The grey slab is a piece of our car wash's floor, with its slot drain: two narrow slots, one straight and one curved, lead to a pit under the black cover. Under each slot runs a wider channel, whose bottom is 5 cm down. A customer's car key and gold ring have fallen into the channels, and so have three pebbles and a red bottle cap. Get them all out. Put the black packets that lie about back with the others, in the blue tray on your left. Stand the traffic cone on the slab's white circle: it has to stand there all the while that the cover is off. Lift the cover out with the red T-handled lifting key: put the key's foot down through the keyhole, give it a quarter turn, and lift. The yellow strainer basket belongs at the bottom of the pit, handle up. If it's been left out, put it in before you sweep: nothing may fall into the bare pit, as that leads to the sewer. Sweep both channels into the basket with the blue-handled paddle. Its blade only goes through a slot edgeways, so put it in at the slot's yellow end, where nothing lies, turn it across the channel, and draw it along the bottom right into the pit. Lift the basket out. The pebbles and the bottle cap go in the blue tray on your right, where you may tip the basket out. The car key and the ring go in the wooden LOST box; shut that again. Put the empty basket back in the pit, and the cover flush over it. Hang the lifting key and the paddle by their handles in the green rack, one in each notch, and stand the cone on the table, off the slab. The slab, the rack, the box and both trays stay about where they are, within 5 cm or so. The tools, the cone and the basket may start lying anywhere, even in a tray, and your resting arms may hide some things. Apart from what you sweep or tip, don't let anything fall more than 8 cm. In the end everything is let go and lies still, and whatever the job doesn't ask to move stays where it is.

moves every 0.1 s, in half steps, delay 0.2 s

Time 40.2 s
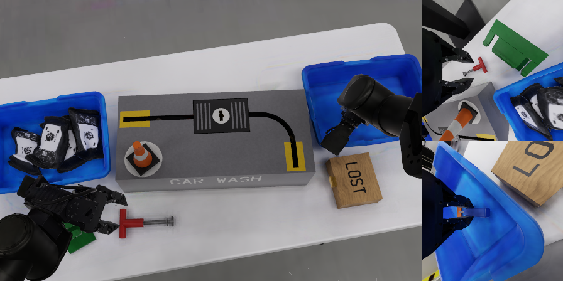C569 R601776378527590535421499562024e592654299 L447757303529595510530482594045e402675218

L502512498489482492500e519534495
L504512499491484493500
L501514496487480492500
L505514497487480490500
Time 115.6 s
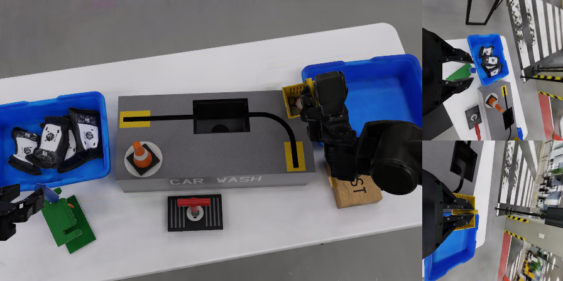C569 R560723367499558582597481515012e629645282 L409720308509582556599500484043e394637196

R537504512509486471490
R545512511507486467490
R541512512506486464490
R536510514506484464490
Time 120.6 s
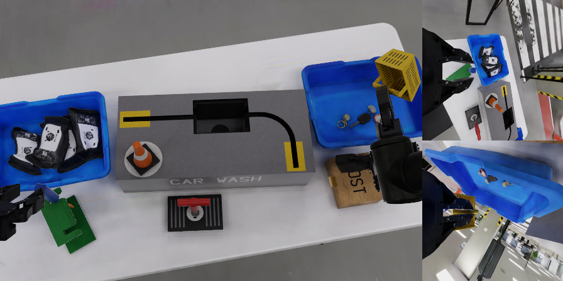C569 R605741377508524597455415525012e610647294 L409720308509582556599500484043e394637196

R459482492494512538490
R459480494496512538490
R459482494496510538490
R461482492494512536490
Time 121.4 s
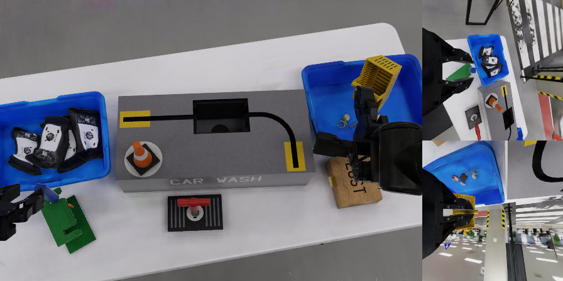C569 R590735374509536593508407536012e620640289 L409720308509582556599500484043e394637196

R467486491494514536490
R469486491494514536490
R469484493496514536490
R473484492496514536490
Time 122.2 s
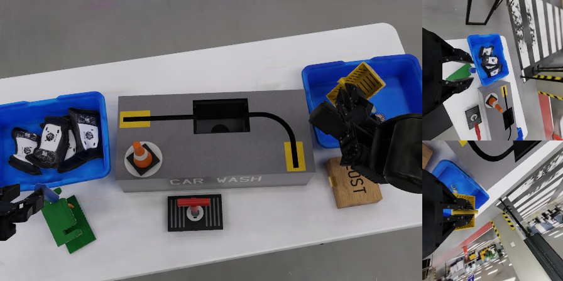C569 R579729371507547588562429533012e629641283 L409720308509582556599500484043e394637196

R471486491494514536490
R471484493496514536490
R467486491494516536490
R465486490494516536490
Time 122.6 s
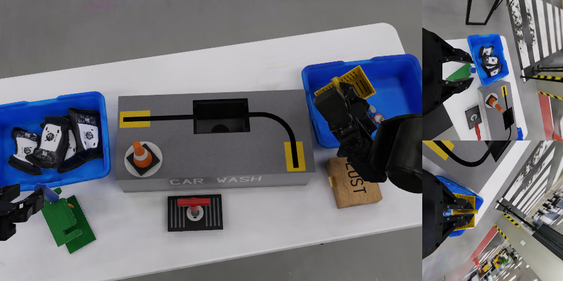C569 R574726370504552586581448527012e631642281 L409720308509582556599500484043e394637196

R460484494495516534490
R459486492495516534490
R443484491495516534490
R435488490493516533490
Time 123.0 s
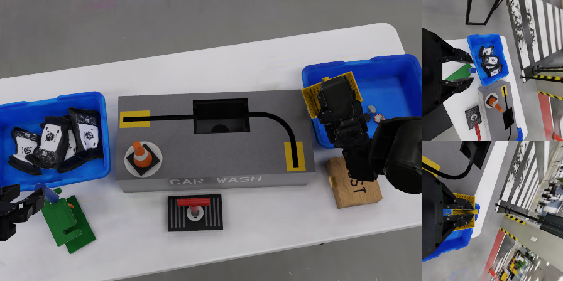C569 R568723369502556583593468519012e631643280 L409720308509582556599500484043e394637196

R424490492492510525490
R424494494492506515490
R423494498494506511490
R453496501497504508490
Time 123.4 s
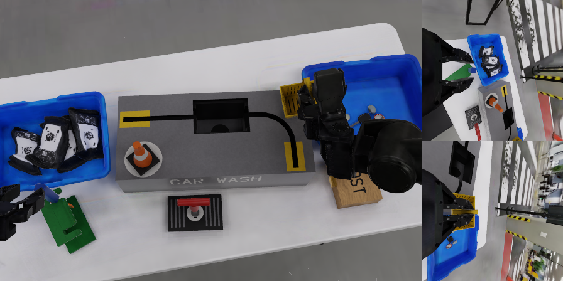C569 R554722367498560580599488511012e626645284 L409720308509582556599500484043e394637196

R454500499495504505490
R441502499493506503490
R419498498495502505490
R452500499
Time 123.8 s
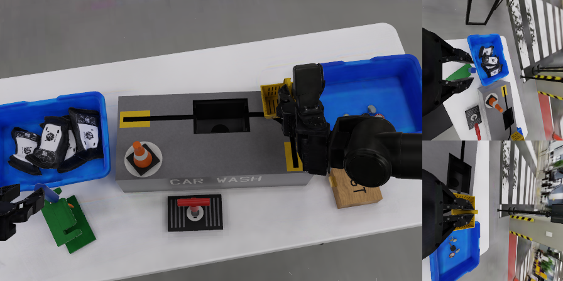C569 R543721367499563577599492508012e619646290 L409720308509582556599500484043e394637196

R454502499495502503490
R441504499493504503490
R421500498495504505490
R452502499495504503490
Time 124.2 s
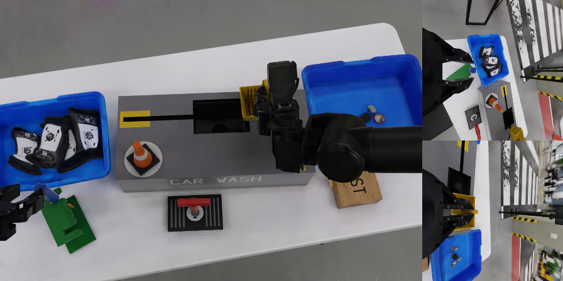C569 R531722366498566575600495507012e609648295 L409720308509582556599500484043e394637196

R454508499495502503490
R443514501495504503490
R426516496493504503490e428506517
R454510499495504503490e452498511
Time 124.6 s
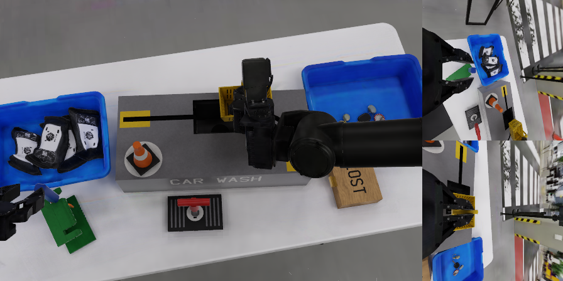C569 R519723366498568573600497505012e599649298 L409720308509582556599500484043e394637196

R473526502
R477552503498502502490
R479550495
R492554497
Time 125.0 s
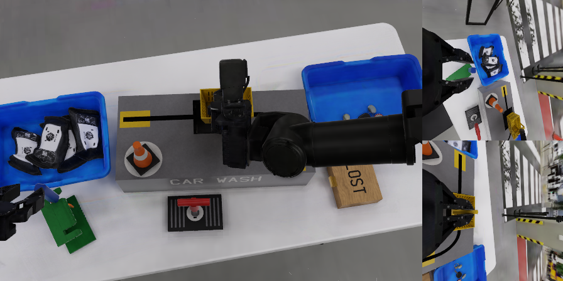C569 R508729366498570571600499504012e588652300 L409720308509582556599500484043e394637196

R500564502
R503556494
R505550497
R500548500
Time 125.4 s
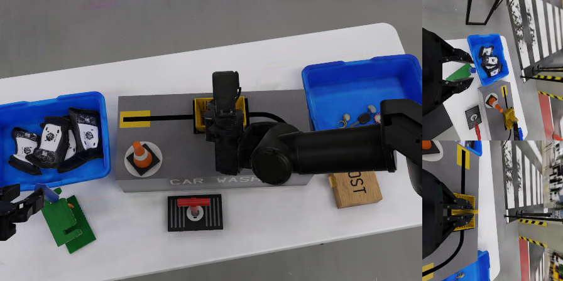C569 R507738366498571571600499504012e584657299 L409720308509582556599500484043e394637196

R503542496
R501532496
R498530500
R501526496
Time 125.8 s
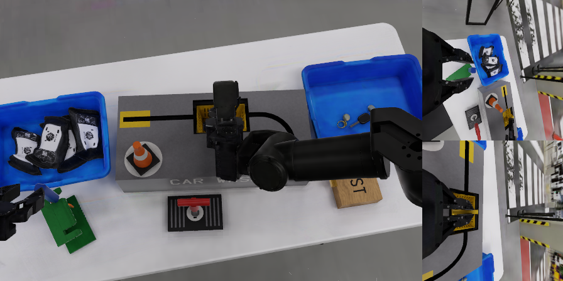C569 R508746366498571571600499504012e582662298 L409720308509582556599500484043e394637196

R501522496
R500518500
R500520498
R500518498e499522492
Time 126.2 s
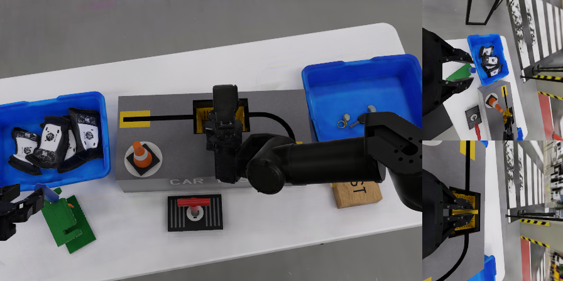C569 R507751366498571571600499504012e581665298 L409720308509582556599500484043e394637196

R498516498e499524492
R500518498
R500516498
R498512498
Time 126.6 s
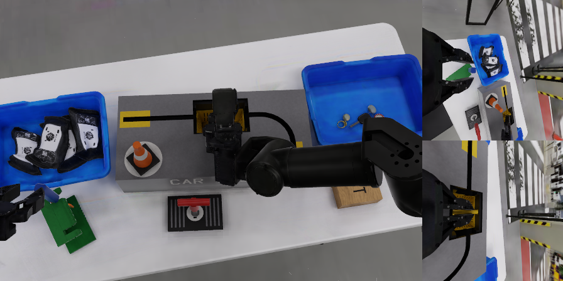C569 R508754366498571571600499504012e580667297 L409720308509582556599500484043e394637196

R498508498498502500525
R500504500500502500525
R500502498500500500521
R503502496500500500508
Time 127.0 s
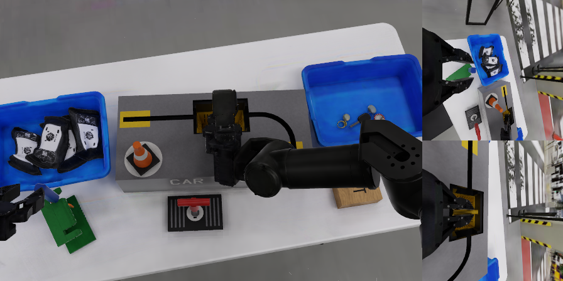C569 R507755366499571571600499503021e579669296 L409720308509582556599500484043e394637196

R503502496
R503504496
R500504498
hold
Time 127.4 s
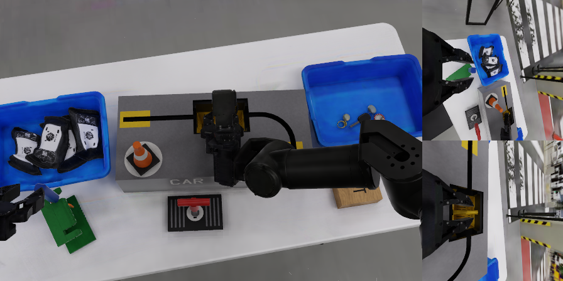C569 R507755366498570571600499503035e579669296 L409720308509582556599500484043e394637196

hold
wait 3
R502470490 L516506500500508500500
R501442482 L531510499500516500500
R496446489 L531510499500514498500
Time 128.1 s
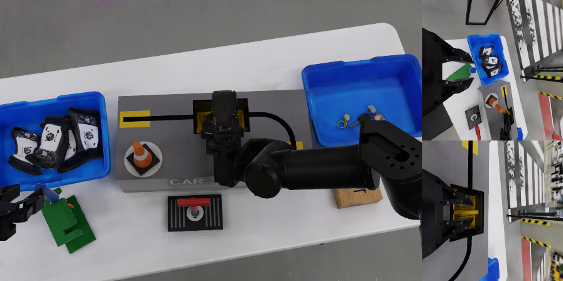C569 R508755365499571571600499503035e580668296 L409720308510582556599500483043e394637197

R511452483501498504490 L535514499500516498500
R533454471502498502490 L547518499500522498500
R537450469504498501492 L553520498500524498500
R540466466506496503500 L549518498500524498500
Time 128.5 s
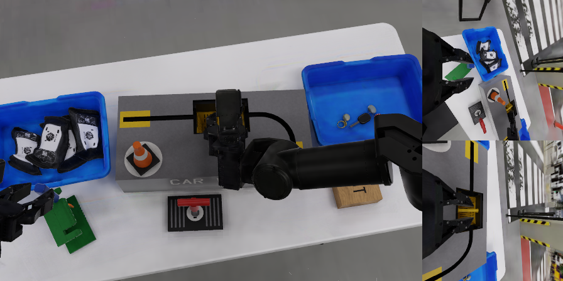C569 R512745360498570571600499503029e588664297 L416722308518581555595500469043e394638198

R552482464506496503500 L549518498500524498500
R565494462504498501500 L551520498500524498500
R539494474 L537514498500516498500
R539494474504498503500 L535514497500516498500
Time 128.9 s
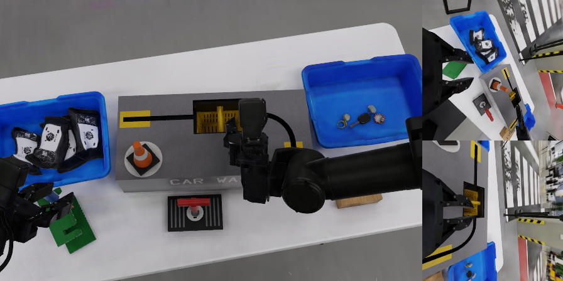C569 R520740354496568574600500505026e599661296 L424725308527581552589499455043e393639200

R551488470506496503500 L543516499500522498500
R569496462504496501500 L551518498500524498500
R540494476 L533512499500516500500
R538496476502498502500 L533514499500516500500
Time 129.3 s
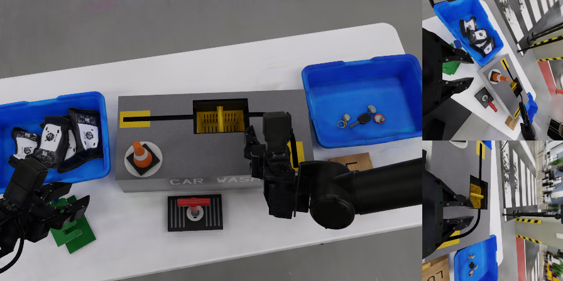C569 R531739349494565576600501506026e610660292 L432728308535580549582499443043e393642203

R547490471506498503500 L543516499500522498500
R565496462506498501500 L551518498501524496500
R541498472 L531514499500514498500
R541504472502498502500 L531514497500514500500
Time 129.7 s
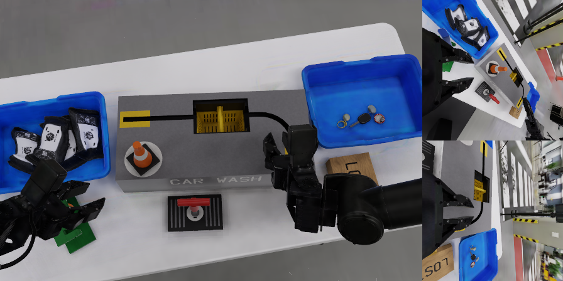C569 R541737343492562578600502508026e620659286 L440730308542580544573499432043e393644206

R549500469506496503500 L539516498500520500500
R567510460502498500500 L549518499500524498500
R541506470 L531514499500516498500
R539510474502498502500 L531514499500516498500
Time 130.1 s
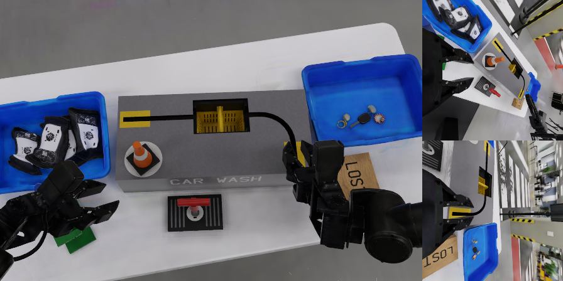C569 R551737338490559580599503510026e630658279 L448732308548579538563499423043e393647210

R547514469506496503500 L539516498500520498500
R567528460504498501500 L549518498500524498500
R541518472 L531514499500516500500
R538528476 L531514499500514498500
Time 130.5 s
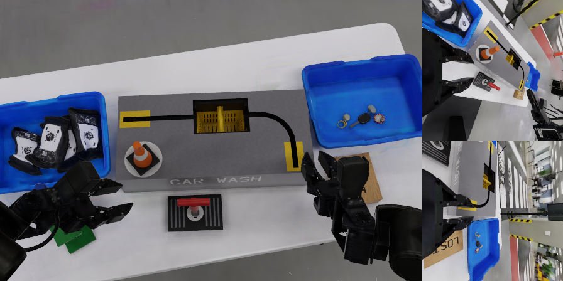C569 R561739332488556582599504512026e637657270 L455735308554578532552499415043e394651215

R540534476504498501500 L538516500500520498500
R556550468504498501500 L549518498500524498500e511540530
R538536478 L531512499500516500500e509530518
R538536480 L540516500500518498500
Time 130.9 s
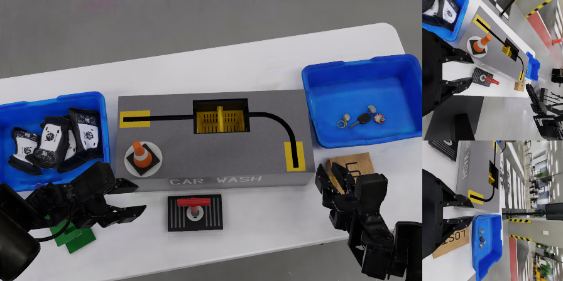C569 R569744327486554583599505514026e642658264 L463737308558578524540499408043e395655220

R533534483504498501500 L550520502500526498500
R533536481e496512499 L547516499500522498500
R514520488 L532512501500518498500
L532512501500518498500
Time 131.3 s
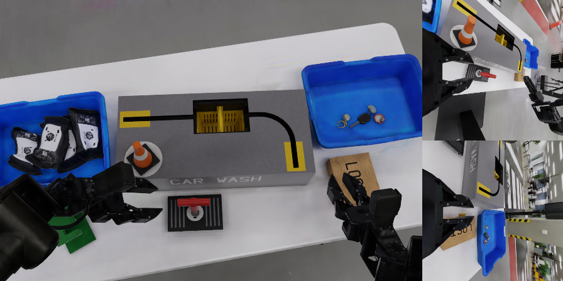C569 R576751323485553584599505514026e643660261 L472740307562577515525499403043e398662225

R499496504 L532512501500516500500
R499496504 L524508500500512500500
L520506501502510498500
L512506500
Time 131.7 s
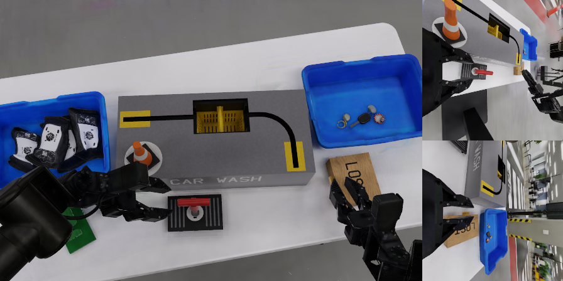C569 R577753322485553584599505515026e642661261 L478743307564577507512500401043e400665230

L510506498500504500500
L512506498500506500500
L516506499500508500500
L516506500500508500500
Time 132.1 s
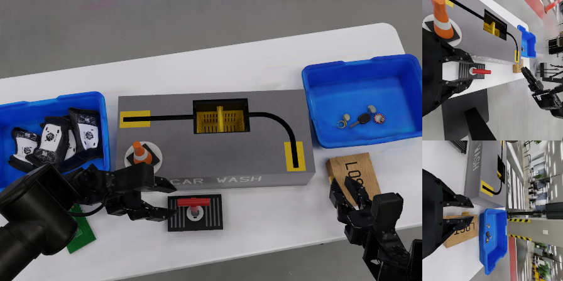C569 R577753322485553584599505515026e642661261 L480743307564576506509500400043e401666232

L512504500500506500500
L504504501
hold
hold
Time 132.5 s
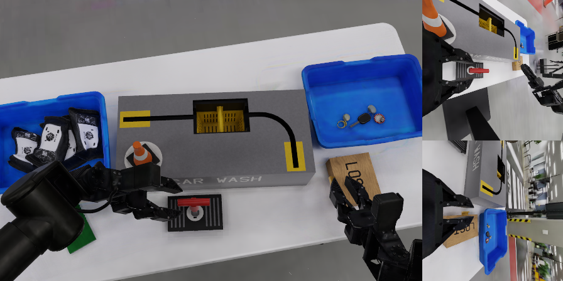C569 R577753322485553584599505515026e642661261 L483744307565576503504501400043e402668234

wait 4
R498518510
R496532515
R496526512
R499522508
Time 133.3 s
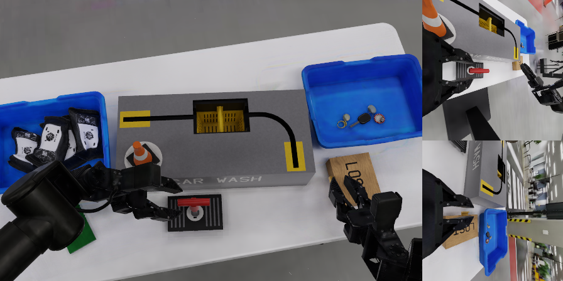C569 R577755324485553584599505515026e641662262 L483744307565576503504500400043e403668234

R500522510
R498522510
R499518508
R499514506
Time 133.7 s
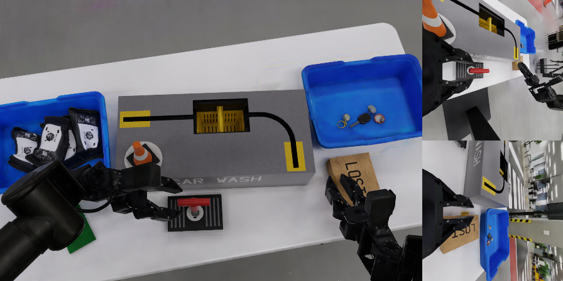C569 R576759326485553584599504515026e638665265 L483744307565576503504500400043e403668234

R499512506
R499514506
R499514506
R499512504
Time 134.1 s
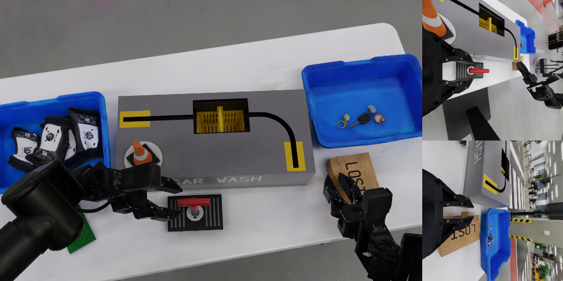C569 R576762327485553584599504515026e637667267 L483744307565576503504500400043e403668234

R500506502500500498495
R500502500500500498495
R500502500500500500492
R500502500500500500492
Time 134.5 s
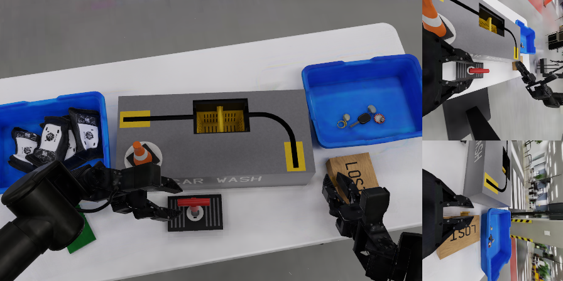C569 R576763328485553584599504515024e635668267 L483744307565576503504500400043e403668234

R500500500500500500492
R500500500500500500492
R502500500500500500493
R500500500500500500495
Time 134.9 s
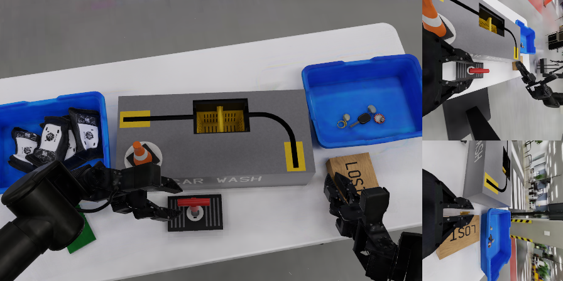C569 R576763328485553584599504515015e635668267 L483744307565576503504500400043e403668234

R500500500500500500495
R500500500500500500495
R500500500500500500495
hold
